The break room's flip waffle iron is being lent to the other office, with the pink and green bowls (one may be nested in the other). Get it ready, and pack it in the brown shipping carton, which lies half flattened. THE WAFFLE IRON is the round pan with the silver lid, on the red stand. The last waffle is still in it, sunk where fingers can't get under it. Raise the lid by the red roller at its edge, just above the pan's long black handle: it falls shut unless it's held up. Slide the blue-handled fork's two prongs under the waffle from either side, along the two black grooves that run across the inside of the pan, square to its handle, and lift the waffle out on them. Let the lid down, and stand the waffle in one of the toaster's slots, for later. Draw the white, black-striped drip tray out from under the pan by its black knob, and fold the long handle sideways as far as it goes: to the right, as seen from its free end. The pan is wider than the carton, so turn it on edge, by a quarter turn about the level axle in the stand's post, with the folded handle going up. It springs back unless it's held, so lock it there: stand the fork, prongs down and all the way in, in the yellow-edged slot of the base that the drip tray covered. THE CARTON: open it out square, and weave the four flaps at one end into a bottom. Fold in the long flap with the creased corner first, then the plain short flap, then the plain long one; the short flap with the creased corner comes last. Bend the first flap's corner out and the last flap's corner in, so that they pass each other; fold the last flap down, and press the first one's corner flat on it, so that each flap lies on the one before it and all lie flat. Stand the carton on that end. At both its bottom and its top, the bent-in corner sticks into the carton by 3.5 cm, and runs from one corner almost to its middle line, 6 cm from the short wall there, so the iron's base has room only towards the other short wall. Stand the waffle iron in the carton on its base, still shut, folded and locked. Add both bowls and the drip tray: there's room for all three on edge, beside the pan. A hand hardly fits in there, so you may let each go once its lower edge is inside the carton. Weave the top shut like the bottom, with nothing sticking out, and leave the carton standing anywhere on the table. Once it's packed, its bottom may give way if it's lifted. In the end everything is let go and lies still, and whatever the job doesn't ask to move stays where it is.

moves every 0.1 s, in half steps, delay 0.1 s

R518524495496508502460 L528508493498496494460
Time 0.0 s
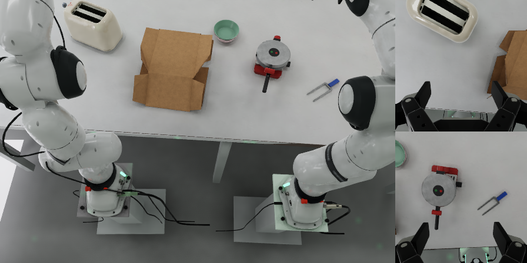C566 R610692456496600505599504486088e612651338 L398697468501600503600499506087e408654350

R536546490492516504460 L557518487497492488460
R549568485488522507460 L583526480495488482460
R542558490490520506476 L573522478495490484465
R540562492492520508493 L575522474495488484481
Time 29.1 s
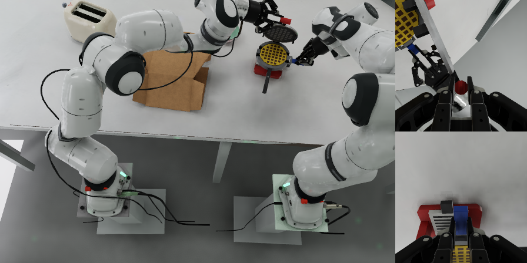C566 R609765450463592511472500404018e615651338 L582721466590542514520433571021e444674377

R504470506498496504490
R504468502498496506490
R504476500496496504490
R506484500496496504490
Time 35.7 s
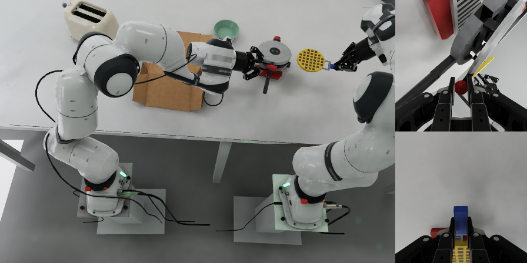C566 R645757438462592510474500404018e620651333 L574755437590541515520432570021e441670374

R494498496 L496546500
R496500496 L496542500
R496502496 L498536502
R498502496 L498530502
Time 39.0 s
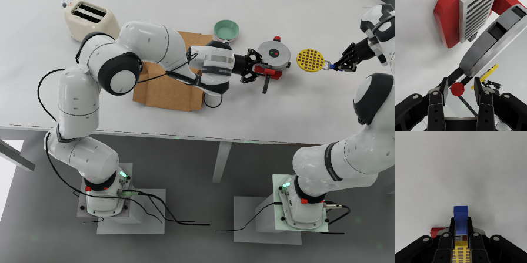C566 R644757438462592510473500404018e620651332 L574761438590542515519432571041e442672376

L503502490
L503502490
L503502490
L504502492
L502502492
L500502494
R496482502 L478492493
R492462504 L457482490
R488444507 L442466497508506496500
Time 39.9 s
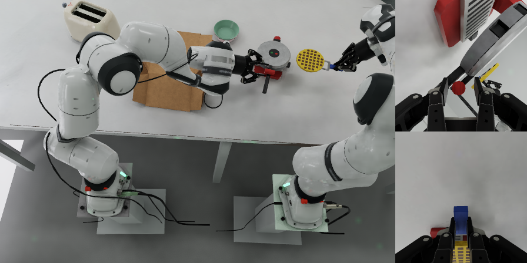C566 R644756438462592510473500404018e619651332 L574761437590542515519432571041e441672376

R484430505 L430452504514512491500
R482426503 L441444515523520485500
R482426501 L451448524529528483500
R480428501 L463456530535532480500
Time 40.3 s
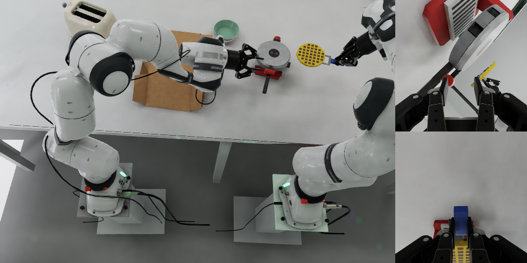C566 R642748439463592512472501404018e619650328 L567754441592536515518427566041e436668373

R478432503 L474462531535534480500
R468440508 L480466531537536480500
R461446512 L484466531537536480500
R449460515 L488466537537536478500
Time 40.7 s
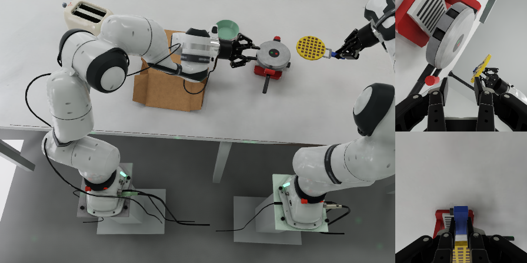C566 R638740440463592512472501404018e618650325 L563746447597524507517414548041e432667375

R443470517 L492466542537536478500
R439478519 L496470546535536478500
R437482519 L496472548535534476500
R437484523 L497472550535534476500
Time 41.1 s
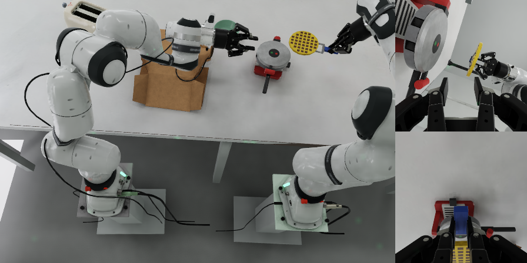C566 R630736443463592511472501404018e617650325 L561739454599513496514405529041e430670380

R437486525 L497472550537534476500
R441486527 L502474546535534478500
R447486529 L508478540531530480500
R453488526 L512484531527528483500
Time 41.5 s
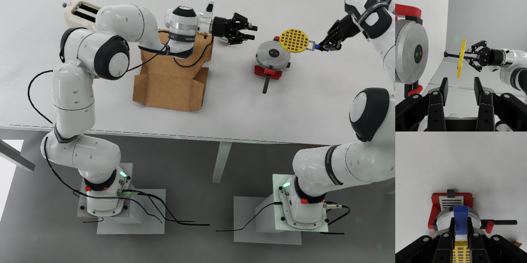C566 R621735445464593510473500404018e616650325 L560732461599504483506401510041e430676388

R469488522502500506490 L509496520517520487500
R475490521502500506490 L514506507512514493500
R477490521502500508490 L516512497506512498500
R475490521500502508490 L519512489506510500500
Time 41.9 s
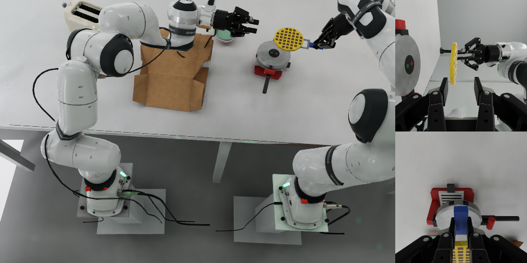C566 R616735447465593510474500404018e615650325 L561730465597499477500400502041e431682393

R473490521500502508490 L521510487504510500500
R473492523500502506490 L519510489504508500500
R473492523500500506490 L520514491504508500500
R475492523500500508490 L516516495504508502500
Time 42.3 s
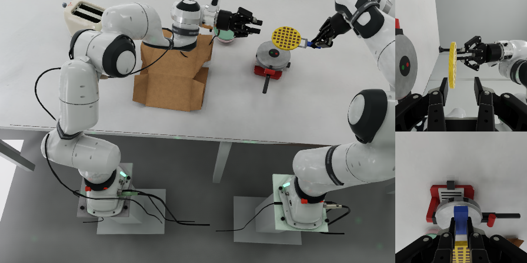C566 R614734447465593510473500404018e615650325 L565729463597498475499400501041e432683393

R481494523500500508490 L512516497504506502500
R487494521500502508490 L506516500502506502500
R491496520500502508490 L502518500502506502500
R493496520500502508490 L500518500502504502500
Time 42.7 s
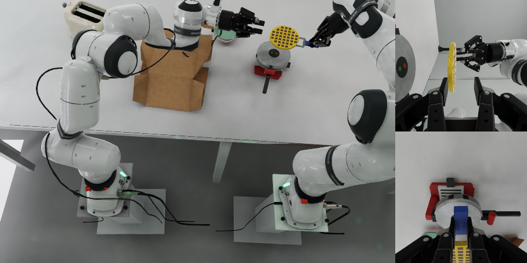C566 R612734448465593510474500404018e615650325 L566729463597498475498400501041e433684394

R493496520500502508490 L500518500502506502500
R493496520500502506490 L500516498502506502500
R493496520500502506490 L500516498502506502500
R493496518500500506490 L500516498502506502500
R493496518500500506490 L500516498502506502500
R493496518500500506490 L500516498502506502500
R493496518500500508490 L500516498502506502500
R493496518500500508490 L500516496502506502500
R493498518500500508490 L500512498
R493498518500500508490 L500506498
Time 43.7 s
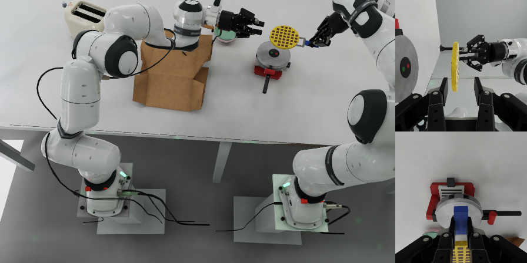C566 R612734448465593510473500404018e615650325 L566730463597499474499400500041e434685394

R493498518500500506490
R493498518500500508490
R493498518500500508490 L500500496
R493498518500500506490
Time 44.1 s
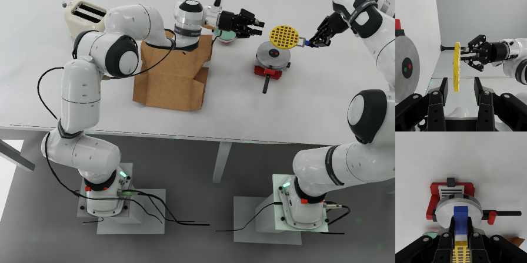C566 R612734448465593510473500404018e615650325 L567731463596499473499400499041e434686395

R493498518500500506490
R493498518500500508490 L496500498
R493498518500500508490 L496498498
R493498518500500508490 L496498498
R493498518500500508490 L496498500
R493498518500500508490 L496498500
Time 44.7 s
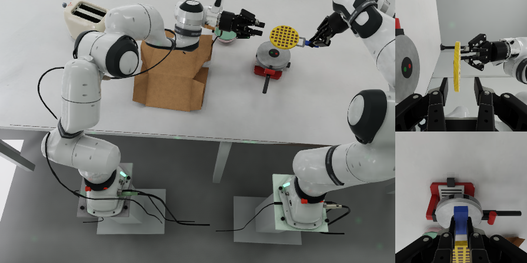C566 R612733448464593510473500404018e615650325 L567731463596499473499400499041e434686395

R495498516 L496498500
R499500514 L496498500
R503502510 L496498500
R502502504 L496498500
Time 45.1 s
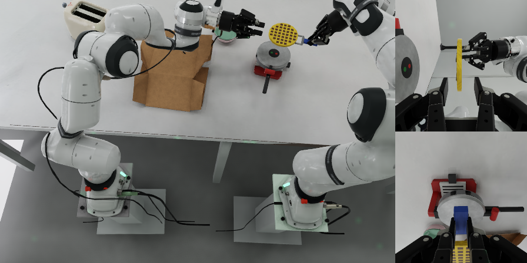C566 R611733450462592511472500404018e615650327 L567731463596499473499400499041e434686395

hold
hold
hold
hold
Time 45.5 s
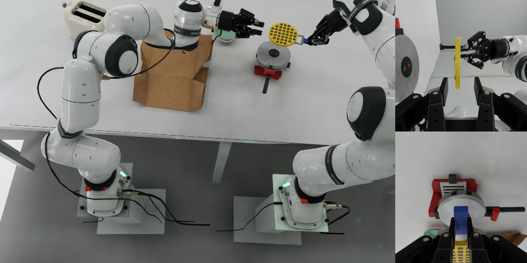C566 R611733450462592511472500404018e615650327 L566731463596499472499400500041e433686395

hold
hold
hold
hold
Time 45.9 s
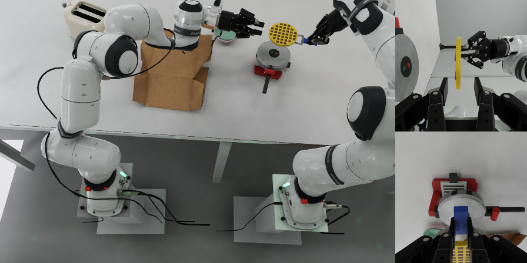C566 R611733450462592511473500404018e615650327 L566731463596499472499400500041e433686395

hold
hold
hold
hold
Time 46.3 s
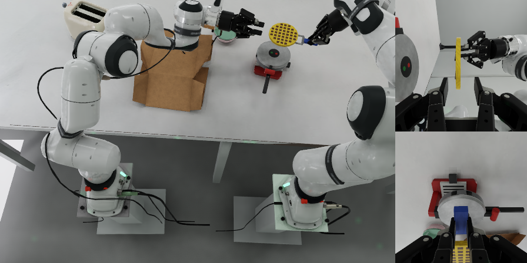C566 R611733450461592510473500404018e615650328 L566731463596499472499400500041e433686395

hold
L512504495502496502500
L526508491502492502500
L535508488502492502500
L541508488502492502500
L542506490502492500500
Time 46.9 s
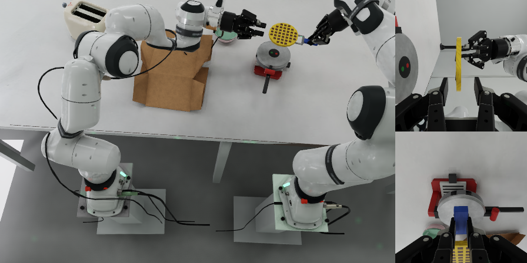C566 R611733450461592510473499404018e615650328 L569731462596499472499400500041e434686395

L540504496502492500500
L538502502502492498500
L534500506502492498500
L533498510502492498500
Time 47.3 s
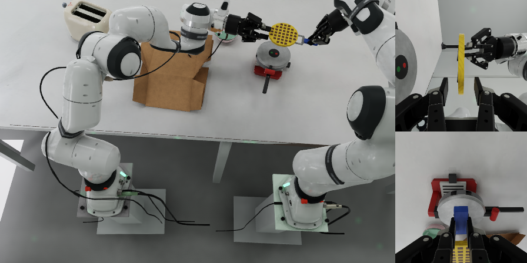C566 R611733450461592510473499404018e615650328 L573732459596501472501400499041e436687394

L531498510502492498500
L531498510500492498500
L532498508500492498500
L528498509500492498500
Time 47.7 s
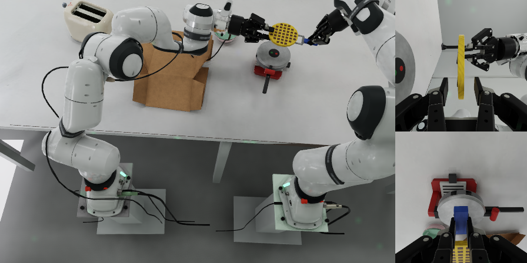C566 R611733450461592510473499404018e615650328 L576732458596501472501400499041e438688394

L523498511500492498500
L517498513500492498500
L513498513500492498500
L513498513500492498500
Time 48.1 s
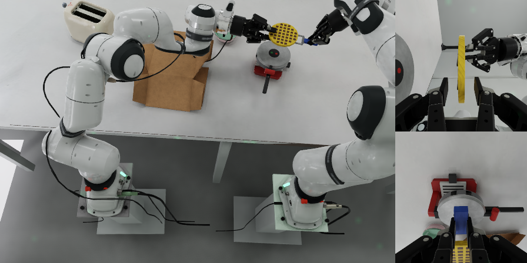C566 R611733450461592510473499404018e615650328 L578732458596501473501400498041e439688395

L510496509500494498500
L510496507500494498500
L508496508500494498500
L508496508498494498500
L508496508498494498460
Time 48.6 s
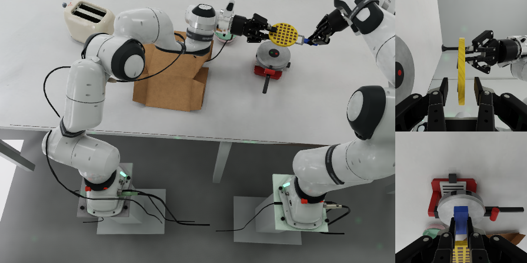C566 R611733450461592510473499404018e615650328 L578732459596501473501400498041e439689395

L508496508498494498460
L508498506500494498460
L508498506500494498477
L508498504500496498490
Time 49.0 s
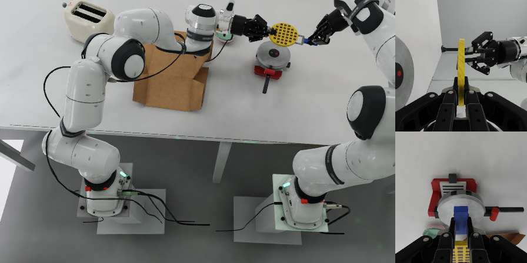C566 R611733450461592510473499404018e615650328 L578732459597501474500400499009e439689395

L506498504500496498490
L504498504500496498490
L504498504
L504498504
L504498504
L504498504
L504498502
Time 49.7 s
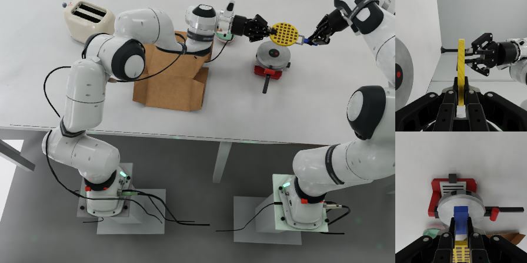C566 R611733450461592510473499404018e615650328 L579732459597500475500400500009e439689394

hold
hold
hold
hold
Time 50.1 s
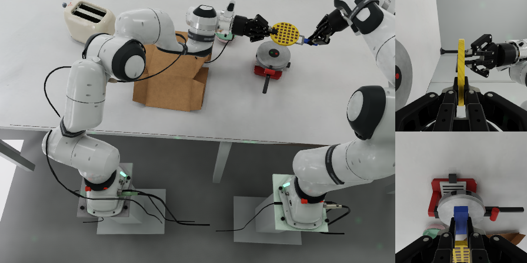C566 R611733450461592510473499404018e615650328 L579732459597500476500400500009e440689394

hold
R508504498 L496478500
R516510497 L492458500
R522512495 L464448506496496508490
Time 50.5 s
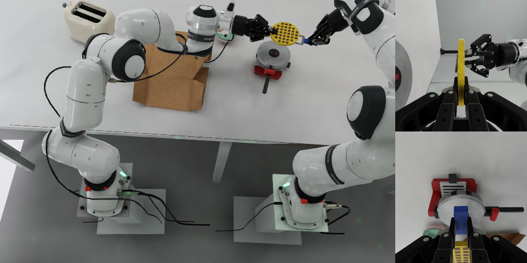C566 R611733450461592510473499404018e615650328 L580731460597500476499400499009e439688394

R524516493 L436446507493492514490
R524518493 L410452511489488521490
R518516495 L418470500491490520490
R518516495 L410480495489490523490
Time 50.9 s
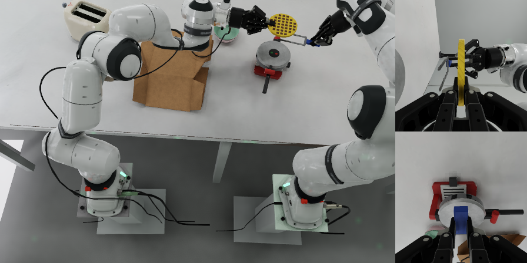C566 R614734450461592510472499404018e615650328 L574723463598502480502400500009e436683392

R518516495 L406488493487490525490
R522518495 L396490495485488527490
R520516495 L410492493487490525490
R514514497 L403490491487490525490
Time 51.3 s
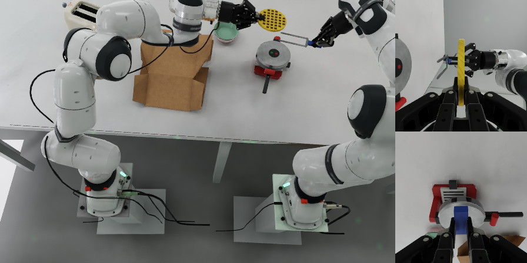C566 R616735449461592510472499404018e615650328 L563720466599509486509401505009e431675386

R510512497 L401492491487488527490
R506510500 L392492493488488531490
R506510500 L407496489489490527490
R506510500 L403494489489490529490
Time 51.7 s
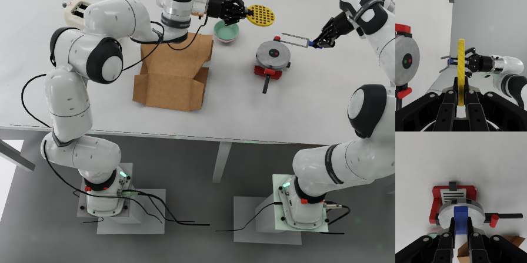C566 R616736449461592510472499404018e615650328 L552716468598516492517402511009e427668379

R506510500 L399494491487490529490
R506510500 L392494493486488531490
R506508500 L407496491487490527490
R486508495502488498490 L403498491487490527490
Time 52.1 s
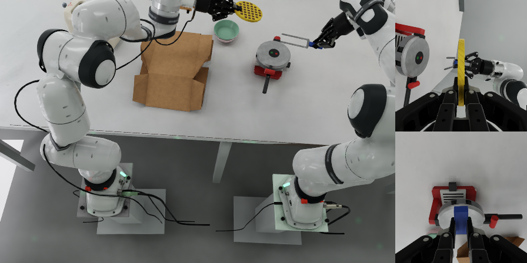C566 R617736449461592510473499404018e616650328 L541714470597525497525404516009e423663372

R467506490502480498490 L399500489487490529490
R449504485502472498490 L389498492485488529490
R451502484500476498490 L405500489487490525490
R447500483498472498490 L403500487487490525490
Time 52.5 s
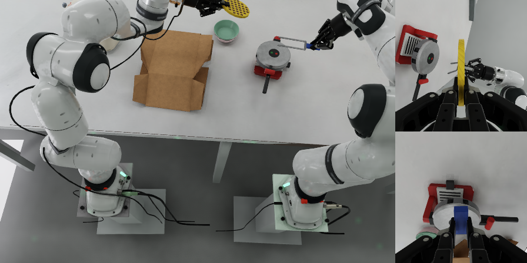C566 R613738448460591508482500402018e615650328 L529711473594534502532408522009e420660367

R447500479498470498490 L399504485485490527490
R443500477498466496490 L389506488483488529490
R455500482500474496490 L405506485485492525490
R453500482500472496490 L401506483485490523490
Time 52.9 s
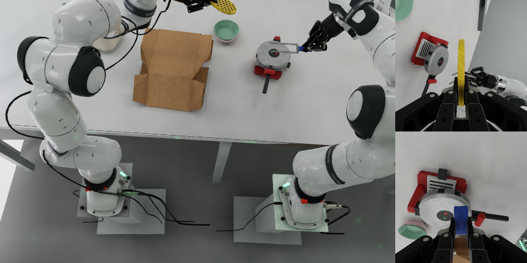C566 R606738445459591502496501400018e615650329 L517710476590543507539412527009e418658362

R453500480498470496490 L397510483483490525490
R449502477498466494490 L387514486481488527490
R459500482498472494490 L405512483483490523490
R457500482498470494490 L403510483483490525490
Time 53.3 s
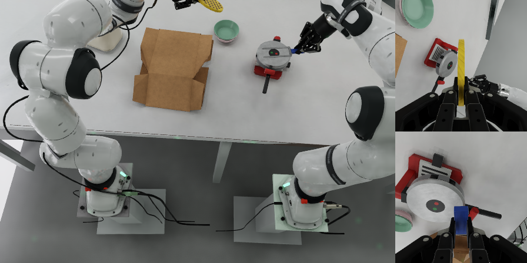C566 R598739442459591497510501401018e614650329 L505710478586550510545417534009e416656358

R457500482498468494490 L399514483483488525490
R453500480498464492490 L389514486481486529490
R463500488498472492490 L405512483483488523490
R461500488498472492490 L401510483483488523490
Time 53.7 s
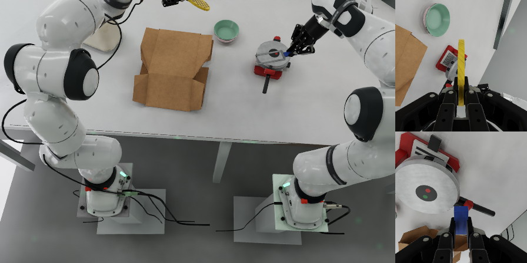C566 R591739439460591491525502403018e613650329 L493710480580559513550423540009e415655356

R459500486498468492490 L397510485483488525490
R453500484500464492490 L387512488481486527490
R461498488500472492490 L405508487483488523490
R461498488500470492490 L403506489483488523490
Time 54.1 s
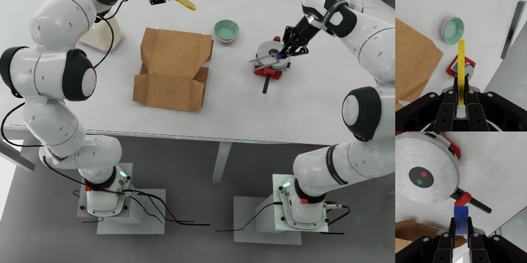C566 R584740437462591486539502408018e612650331 L481711481574566515554430547009e413655354

R459498486498468492490 L401506491483486525490
R455498484498464494490 L390506494481484527490
R463498490498472492490 L407504491483486523490
R461500490498470492490 L403502491483486523490
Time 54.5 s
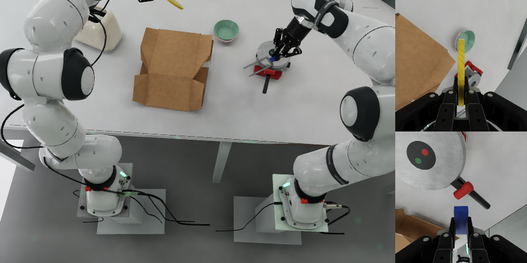C566 R577740435464591481552502414018e611650332 L469711483566573516556437553009e412655354

R459500488500468492490 L399504491481486525490
R453500484500464492490 L388506494481484527490
R463498488500472492490 L406504493483486523490
R461498488500472492490 L402506497483484523490
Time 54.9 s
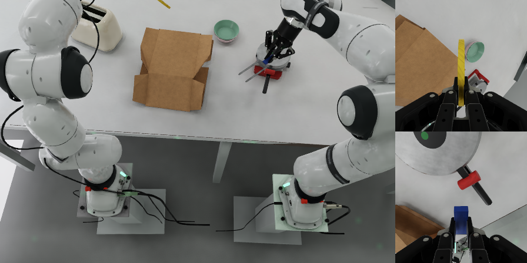C566 R570741432468592476564503423018e610651334 L457711485559579517558444559009e411655354

R461498488500468492490 L398508497481484525490
R455498486500464492490 L388510502479482527490
R463498490500472492490 L406510501481486523490
R461500490500470492490 L404510505481484523490
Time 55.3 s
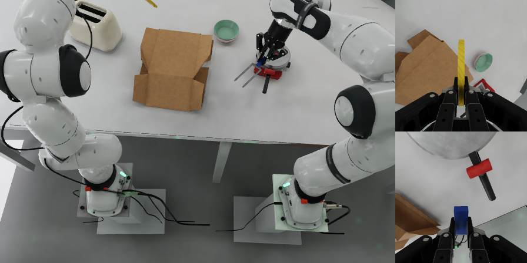C566 R563741430472592473574503433018e609651336 L445711486550585517559452565009e410655355

R461500488500468492490 L398512505481484525490
R455500486500464492490 L386510508479480527490
R463498490500472492490 L404508503483484523490
R459502490500470492490 L400508503483482523490
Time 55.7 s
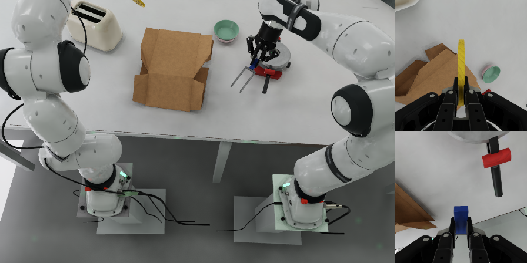C566 R556742427476592469583503444018e607651338 L434711488541590515559461571009e409656358

R455506490500466492490 L396510503481482523490
R451510486500462492490 L386512504479480527490
R443528485500462492490 L378514506479478527490
R441544485502462492490 L376516508479478529490
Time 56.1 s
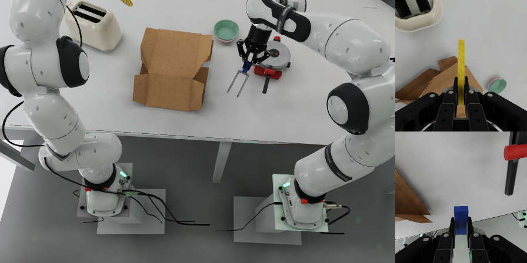C566 R548744425482592466591502458018e604652341 L422712490532594513558470576009e407657362

R449548489502468492490 L388516506481480525490
R460564498502476494490 L388518506481480525490
R468576504504482494490 L386520504481478527490
R480566509504488494490 L400518501483480523490
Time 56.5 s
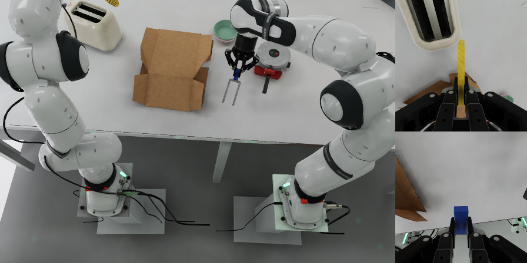C566 R540751421488592462596501472018e601654345 L408714493522597510555479581009e405659367

R488572507504492494490 L400520499483480523490
R492570504506494496490 L404518499483480523490
R494568502506496496490 L404518497485480523490
R498548500506496496490 L424512494487484519490
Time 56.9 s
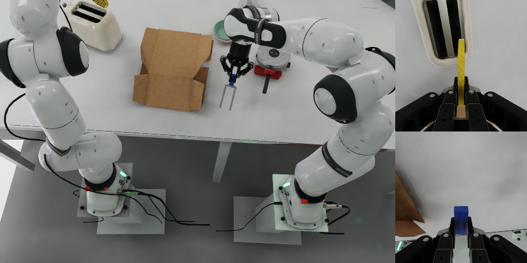C566 R538762422489592462597501475018e599656350 L398717495514599507551487585009e404662372

R496540498506496494490 L431510491487486517490
R496534500506496496490 L435508487487486517490
R496532500506498496490 L435506487487486517490
R496530500506498496490 L439506487489486517490
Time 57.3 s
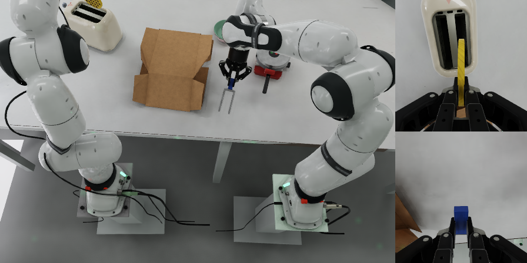C566 R537769421489592462597501475018e598657353 L392719496509599505549491587009e403664375

R496528500506498496490 L443506487489486515490
R496524500506496496490 L445506485489486515490
R496522500506496496490 L447504485489486515490
R496522500504496496490 L447504485489488515490
